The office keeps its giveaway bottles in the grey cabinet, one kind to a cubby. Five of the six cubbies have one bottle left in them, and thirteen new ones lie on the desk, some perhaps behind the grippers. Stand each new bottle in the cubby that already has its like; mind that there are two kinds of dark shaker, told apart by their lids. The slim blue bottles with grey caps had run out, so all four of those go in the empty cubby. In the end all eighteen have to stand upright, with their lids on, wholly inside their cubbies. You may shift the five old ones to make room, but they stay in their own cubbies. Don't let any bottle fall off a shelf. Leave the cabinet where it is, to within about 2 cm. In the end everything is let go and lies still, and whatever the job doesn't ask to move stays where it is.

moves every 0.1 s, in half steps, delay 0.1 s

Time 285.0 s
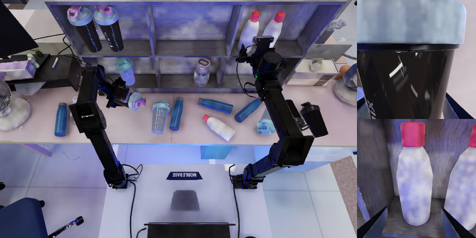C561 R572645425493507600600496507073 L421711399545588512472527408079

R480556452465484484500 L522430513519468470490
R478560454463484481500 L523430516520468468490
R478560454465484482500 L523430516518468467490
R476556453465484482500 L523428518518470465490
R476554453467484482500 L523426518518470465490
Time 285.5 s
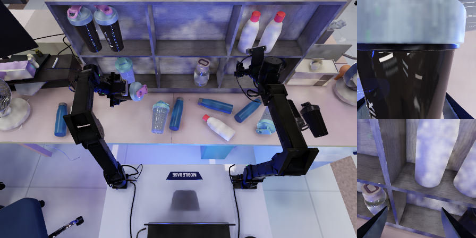C561 R568657414485535593597488520073 L426698400557575535503540409079

R476554453467484484500 L523426518520470466490
R476556453467482484500 L521426517520470466490
R476556453467482484500 L520424519520472466490
R476556453465482484500 L522422520520472466490
R476554453465484484500 L522422520520474466490
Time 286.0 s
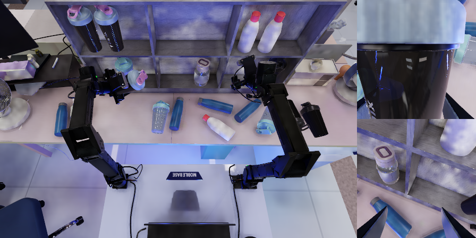C561 R563670403481559578592483535073 L430685402561556557535546418079

R480558454465484484500 L522420520520474466490
R480560452465484482500 L520420519521474464490
R480560452465486482500 L518420519522472466490
R480558454465486484500 L514420520522472466490
R482558453465486484500 L510420519522470466490
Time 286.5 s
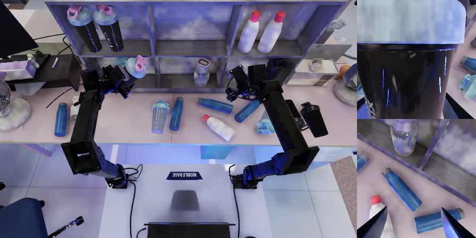C561 R558682392482580557585483550073 L436671405559533574562540433079

R482558453465484484500 L510418519522470466490
R481556450465484484500 L508416518524470467490
R483556451467484484500 L508414518524470467490
R483556451467484484500 L506416518524470467490
R483556451465486482500 L504414517525470465490
